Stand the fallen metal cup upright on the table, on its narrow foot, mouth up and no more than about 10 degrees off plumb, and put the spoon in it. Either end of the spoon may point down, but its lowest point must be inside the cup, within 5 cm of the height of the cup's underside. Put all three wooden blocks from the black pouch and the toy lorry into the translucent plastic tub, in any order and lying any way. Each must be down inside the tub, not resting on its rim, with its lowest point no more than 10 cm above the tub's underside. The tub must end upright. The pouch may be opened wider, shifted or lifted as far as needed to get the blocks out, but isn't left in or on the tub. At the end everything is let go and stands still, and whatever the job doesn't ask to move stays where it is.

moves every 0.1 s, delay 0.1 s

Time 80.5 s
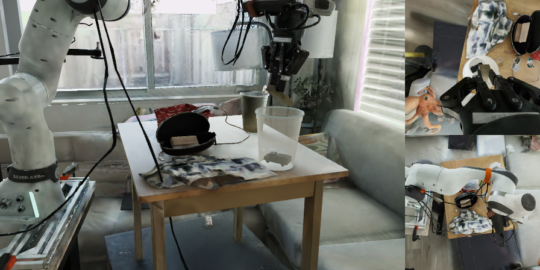C517 R544539456483598491451499587024e439483481

R499545499
R498539500
R497532500
R497525501
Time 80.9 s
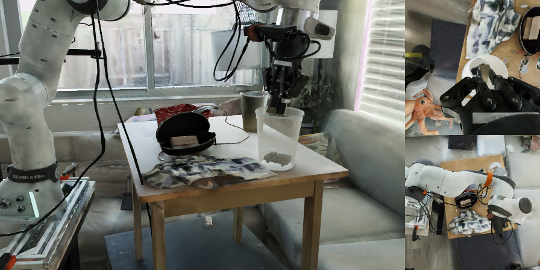C517 R545551456482598491451499587024e439483481

R497519501
R497515501
R497512500
R497511500
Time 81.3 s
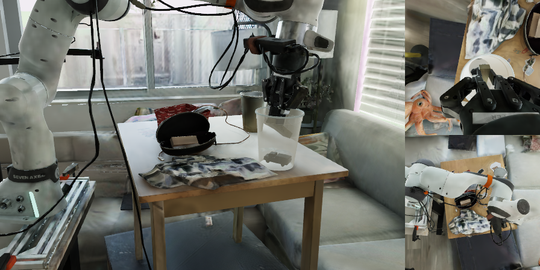C517 R545556456482598491451499587024e439483481

R497511500
R497511500
R497511500
R497508500
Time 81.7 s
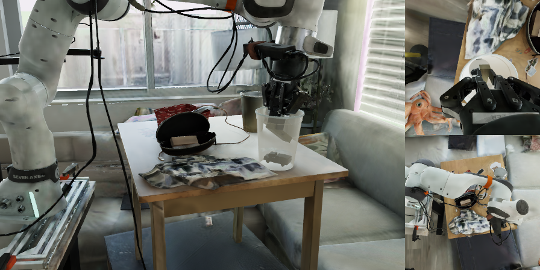C517 R545559456482598491451499587024e439483481

R497505500
R497503500
R497502500
R496501500
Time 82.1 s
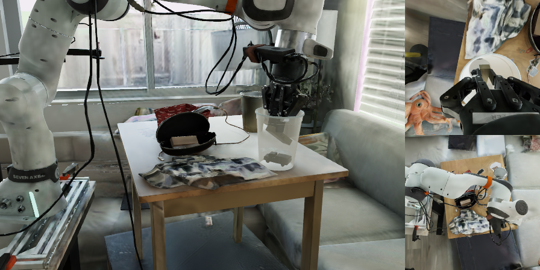C517 R545560456483598491451499587024e438482481

R496500500
R497499501500500499514
R498500501500500499509
R499500501500500500509
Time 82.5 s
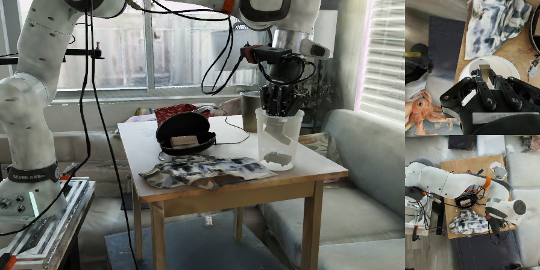C517 R544560456485598492451500587031e437481481

hold
hold
hold
hold
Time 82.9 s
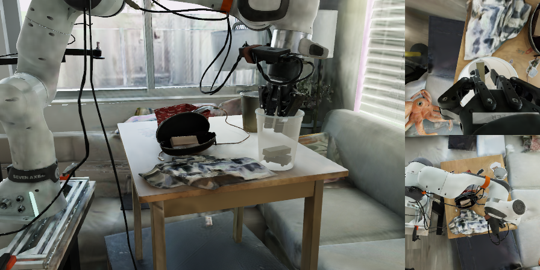C517 R544560456485598492451500587033e436481481

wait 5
R501501499
R501501499
R501501499
hold
R502499499
R502499499
R501499499
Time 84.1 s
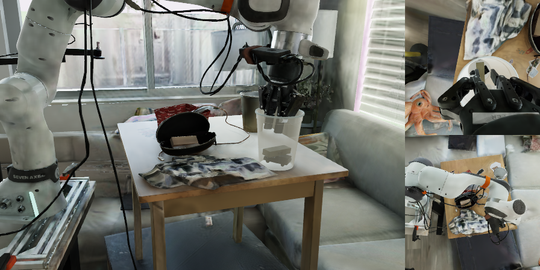C517 R544561456484598492451500587033e436481481

hold
hold
hold
hold
hold
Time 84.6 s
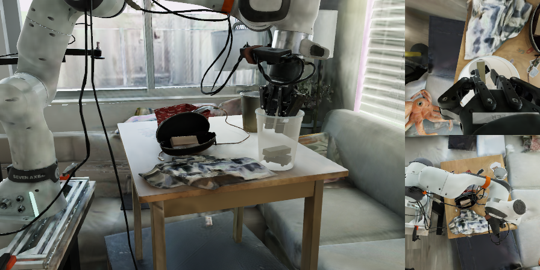C517 R544560456484598491451500587033e437481481

hold
R502488501
R503476502
R503459504501498499540
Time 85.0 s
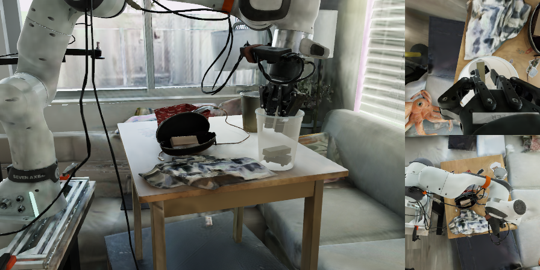C517 R544559456484598491451500587033e437481481

R503449505502496499540
R497457505506489498540
R491470505510482498540
R483484506513478498534
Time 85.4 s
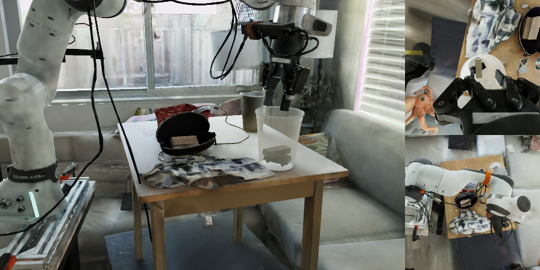C517 R545546457485599491447499585059e436481481

R477492508516476498525
R470497512518475497516
R465500515519474497507
R462502518519474496500
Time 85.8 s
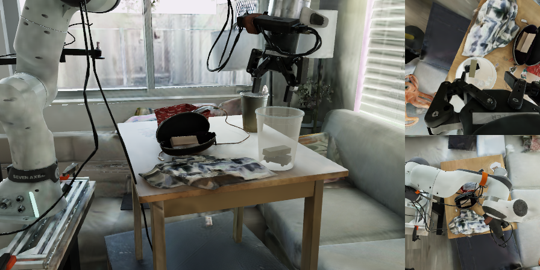C517 R539543458485599501428489568088e431477479

R461504520518474494500
R460507522518475493500
R458509523518475493500
R456512524518475493500
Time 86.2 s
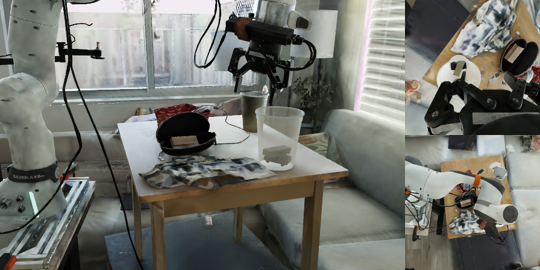C517 R529545462485598513414481547088e422472478

R456514524517475493500
R456516524517475493500
R456517525517475493500
R457519525517476493500
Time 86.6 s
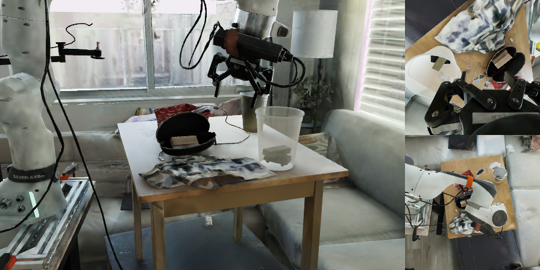C517 R519548466482596522406477524088e415469477

R458521524517476492500
R458524524517476492500
R459526523517476492500
R461526522516477492500
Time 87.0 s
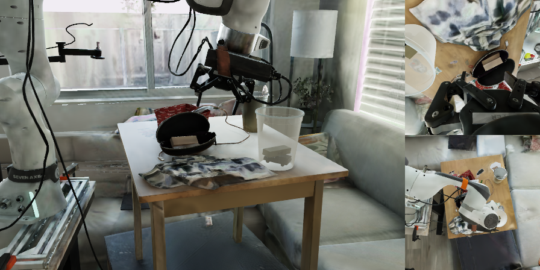C517 R507555472476592532403477494088e409466477

R466525520515480492500
R473520517513484493500
R478517515512486493500
R482515513511488493500
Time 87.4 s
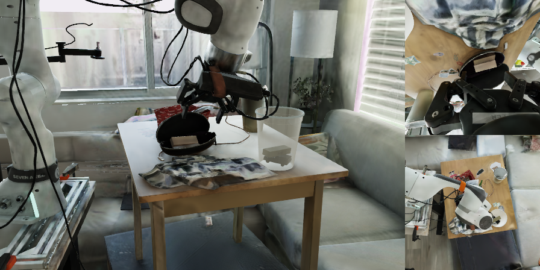C517 R499562476471588538406480473088e407466477

R485513512510489493500
R487511511509491494500
R489509510507493494500
R490508509507494494500
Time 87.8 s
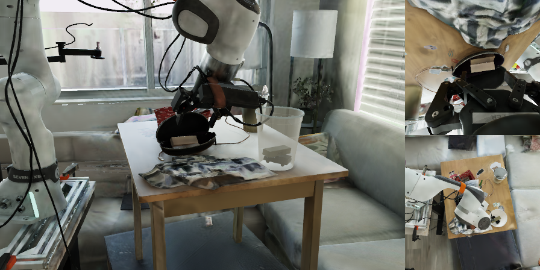C517 R495565477468586540409484462088e407466477

R491508509507494494500
R491509509507495495500
R491508508507495495500
R493507508506497495500
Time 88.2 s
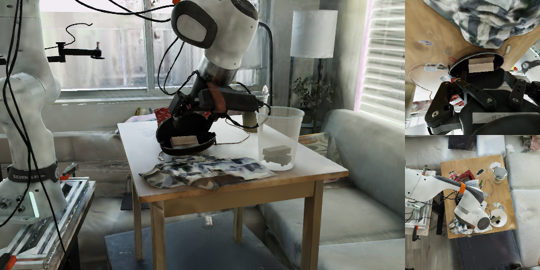C517 R493567478467585541411486457088e407466477

R495505507505498495500
R497504506504499496500
R498503506504500496500
R498503506504500496500
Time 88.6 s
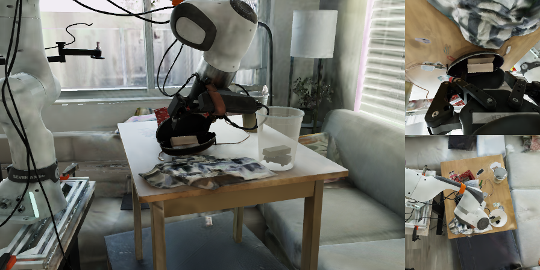C517 R493567478466585541412486455088e407466477

R498503506504500496500
R498502505503500496500
R497501503502500497500
R497499503
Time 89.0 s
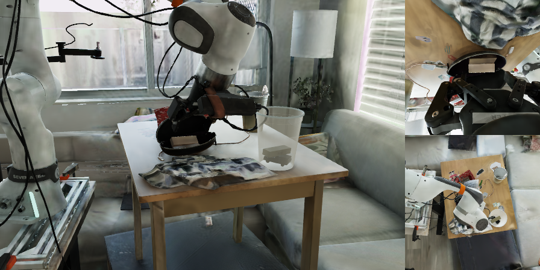C517 R493568479468584544411490455088e406466477

R498498502
R499498501
hold
hold
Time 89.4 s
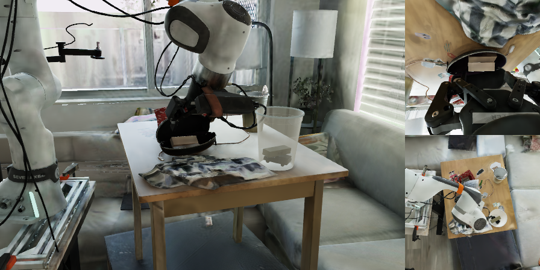C517 R492567480470584544411492455088e405465477

hold
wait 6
R500504501496500498500
R499507503492499496500
R496512507486497493500
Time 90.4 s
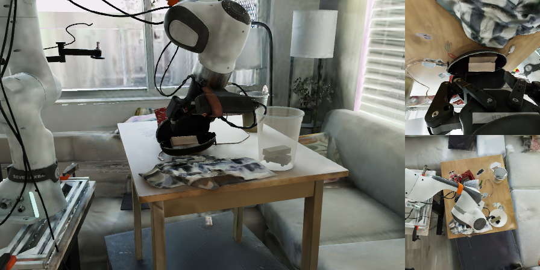C517 R493569480471586543411493455088e403465478

R492513509480496492500
R489512510480497492500
R487510510484498493500
R488507506489499495500
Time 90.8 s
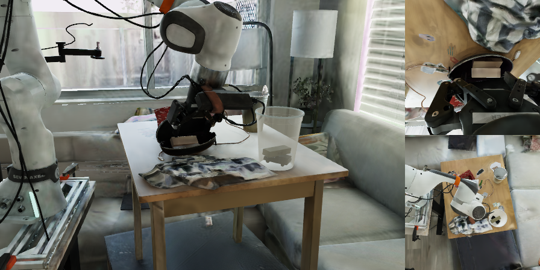C517 R493573483476592530412492452088e400464479

R489507502492500497500
R491507500495501499500
R493507500496501499500
R494507501496501500500
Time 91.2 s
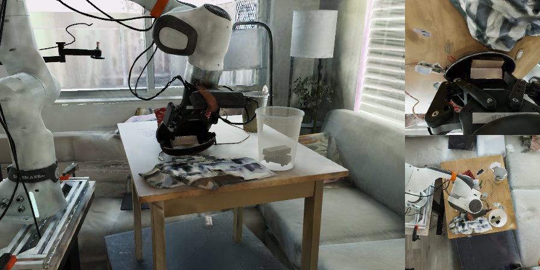C517 R491576484479594525412493452088e396463480

R494507502496501500500
R495506502496500500500
R496503502497500500500
R497501501497500500500
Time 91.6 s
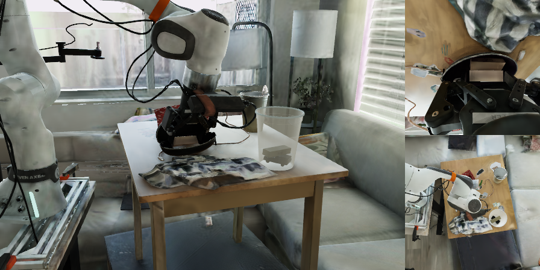C517 R490579485479595524412493452088e396463480

R498499500497500500500
R498499500497500500500
R498499500497500500500
R498499500497500500500
R498499500497501500500
R498498500
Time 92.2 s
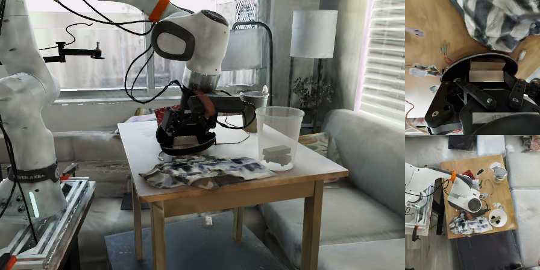C517 R490579485479595523412492452088e396463480

R498498499
R499498498
R499499498
hold
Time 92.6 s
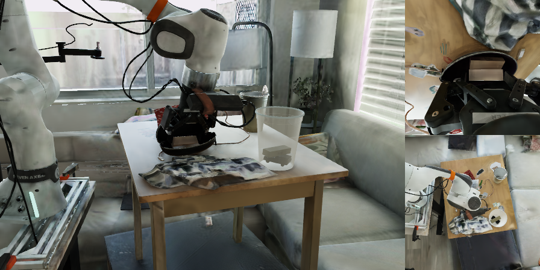C517 R489578485479595522412491453088e395463481

hold
hold
hold
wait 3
R501501500500499500460
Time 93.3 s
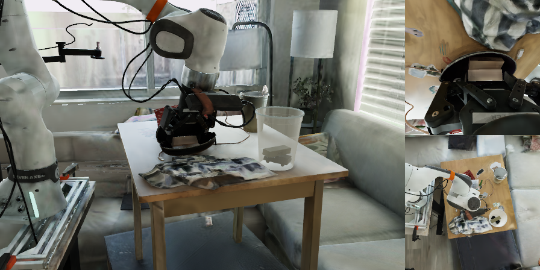C517 R489578485479595522412491453088e394463480

R501501500500499500460
R501501500500500500460
R501501500500500500460
R500501500500500500460
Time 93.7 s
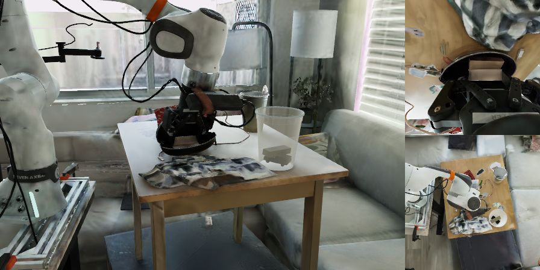C517 R489578485479595522412491453075e394463480

R500501500500500500460
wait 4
R502489498
R504478496
R509468494499498499490
R513459492497497498490
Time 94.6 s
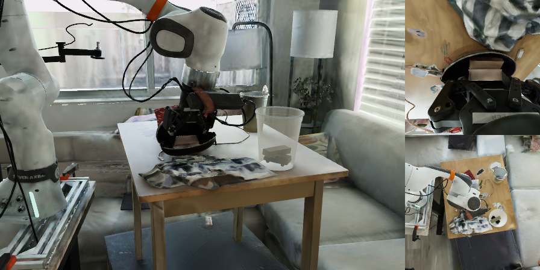C517 R491576484480596521412492453075e394463480

R521466493493494494490
R528476494489491491490
R533487497486489488490
R537495499484488486490
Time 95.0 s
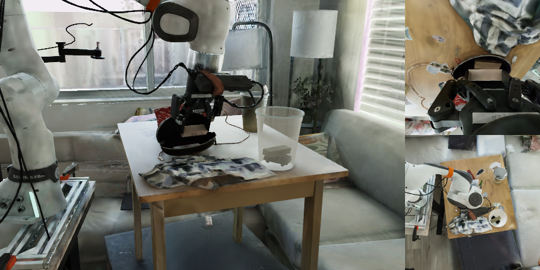C517 R497569481487598513415495448075e393463481

R539500499483488486490
R539504498483489486490
R539508497483489486490
R540511496484489485490
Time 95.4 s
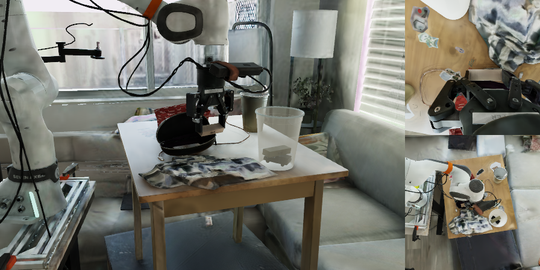C517 R510569480505599491423498436075e394463482

R540513497484488485490
R539514497485489486490
R527511499489493490490
R523512499491494492490
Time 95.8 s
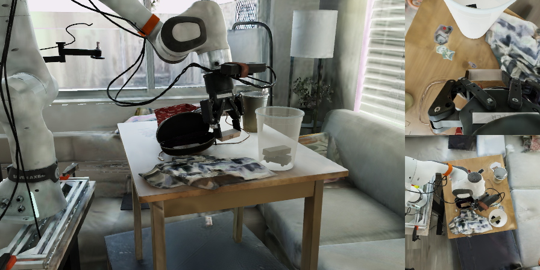C517 R520572479520595478431498428075e398463483

R521512497491494492490
R517509497493496493490
R512512497496498496490
R508513497
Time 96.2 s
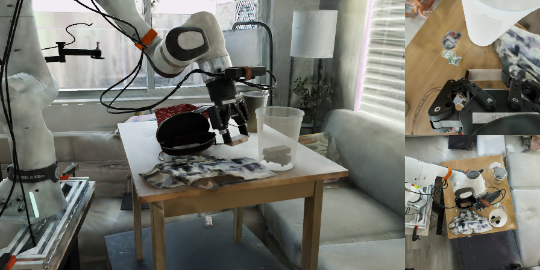C517 R526576479530591472436497423075e402464483

R507513496
R506510496
R505509496
R504508496
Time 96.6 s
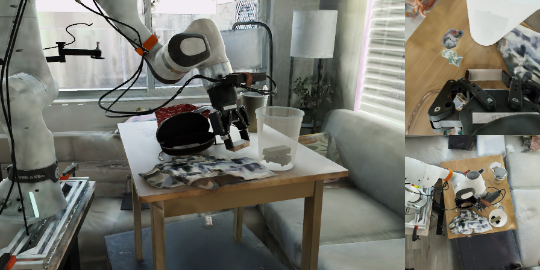C517 R527580479530591471437496423075e405465483

R504508495
R504509495
R503509495
R503507495
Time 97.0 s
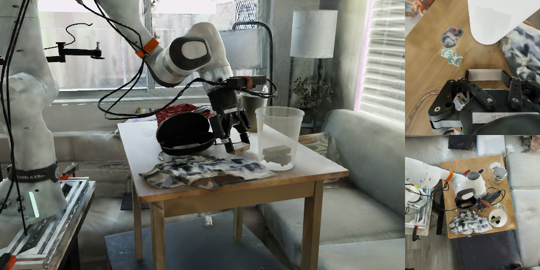C517 R527582479530591471437496423075e406465483

R503504496
R502503496
R502502496
R502502496
R502502496
R502502496500501499514
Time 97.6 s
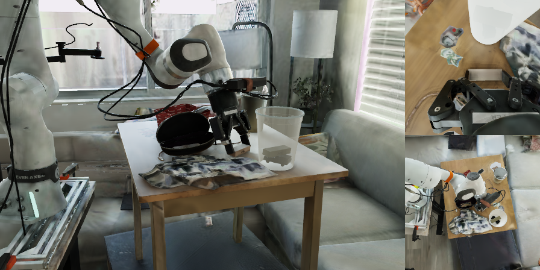C517 R528583479531591471436497423075e407465483

R502502497500501500514
R501502498500501500514
R501501500500500500507
R502498501
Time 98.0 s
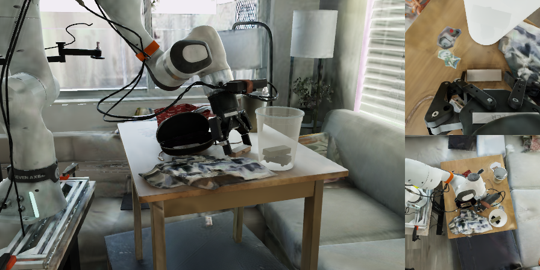C517 R527584478530591471436497424088e407466483

R502497501
R502497500
R501497500
R501498500
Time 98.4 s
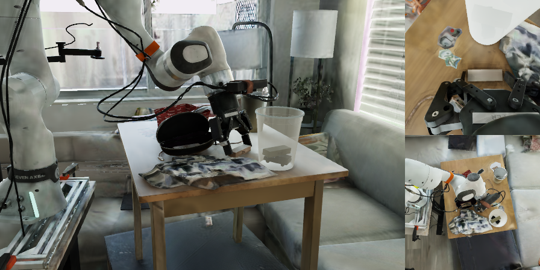C517 R528584478531591471436497423088e408466483

hold
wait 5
R499487500
R499474500
R495470501504506501460
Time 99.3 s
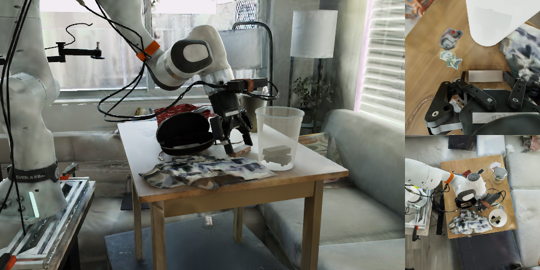C517 R529582478532590471436498423088e407465483

R488472501508511502460
R484479502512515503464
R481486503515517504473
R481490503517518504483
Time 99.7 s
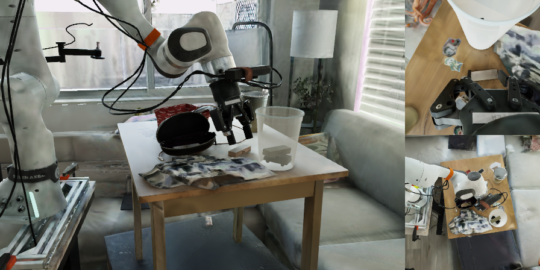C517 R527574479529593476425506434057e402464483

R482492502517519504492
R484493499518519503500
R485493499518520503500
R487495499518521503500
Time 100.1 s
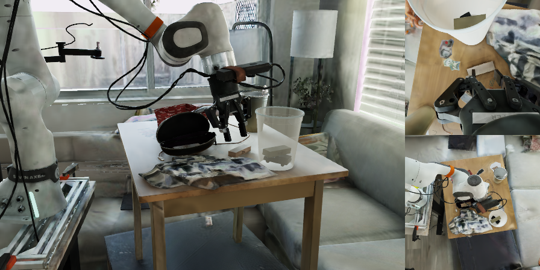C517 R525573479524596485415514449049e400464483

R489496500518521504500
R491496500519522503500
R492496501519522503500
R493496501519522503500
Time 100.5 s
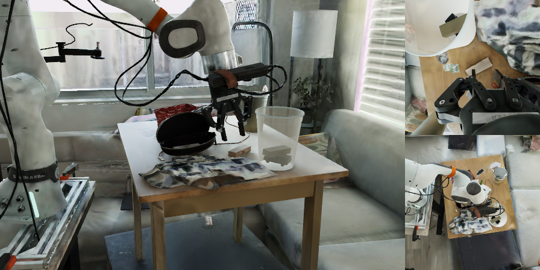C517 R523572478521598499405520475049e399464482

R493496501519522503500
R494496502519521503500
R494496502519521503500
R495496502520521503500
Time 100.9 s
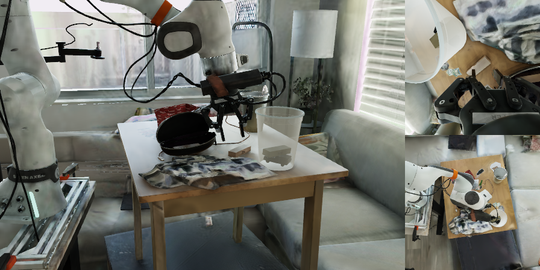C517 R523572477521597512402521500049e398464481

R495496502520521503500
R496496501520522503500
R496496501520522503500
R496497502520521503500
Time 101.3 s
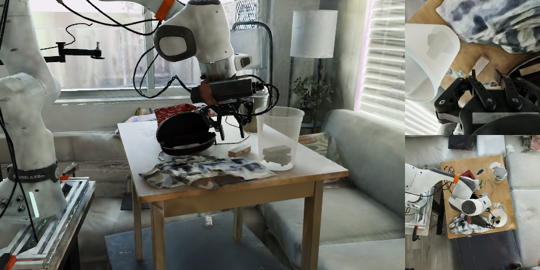C517 R523571476524594524405518525049e398464480

R496498502520521502500
R496500503520521502500
R495501503520521502500
R495501502519521502500
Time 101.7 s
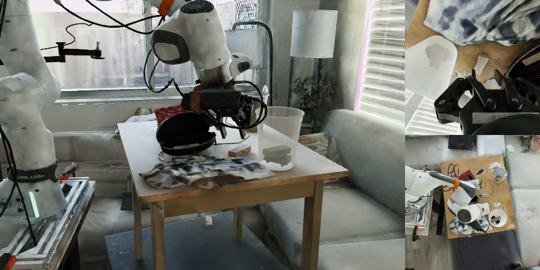C517 R523570476530589535413510548049e398464479

R496501502519521502500
R499507499514515501500
R501513497509509501500
R503517496505504500500
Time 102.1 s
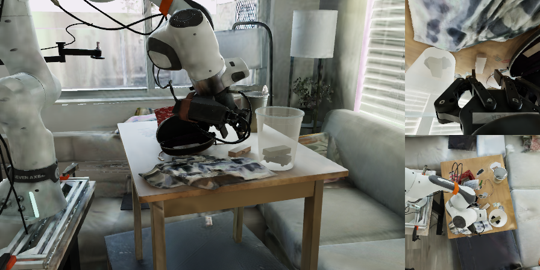C517 R523572475534584542422501562049e399464478

R505518496503502500500
R505514497
R505512497
R505510498
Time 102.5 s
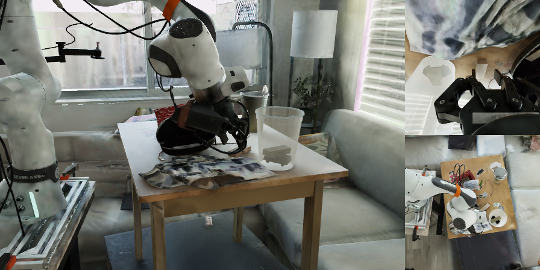C517 R523576475534584542423499564049e401464478

R505510498
R505510499
R505511499
R505510499
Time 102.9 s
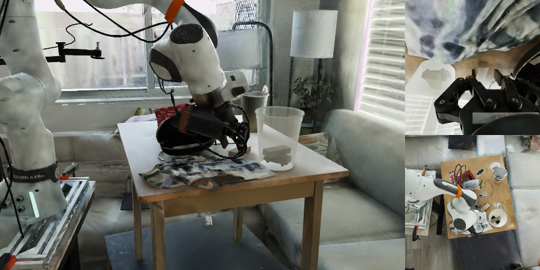C517 R523578474534584542423498564049e403465478

R504507499
R504504499
R504502500
R504501500
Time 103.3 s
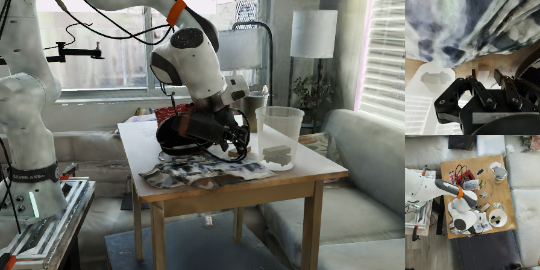C517 R523580474533584542423498564049e404465478

R504501500
R504502499
R503502499
R502501500
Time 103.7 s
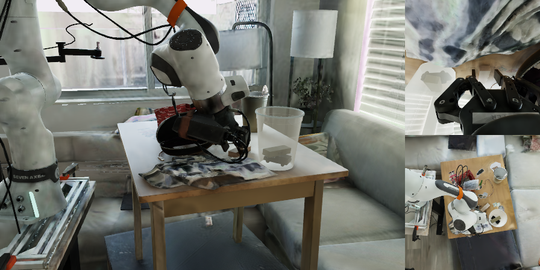C517 R524580474535583543423499564049e405465478

hold
hold
hold
hold
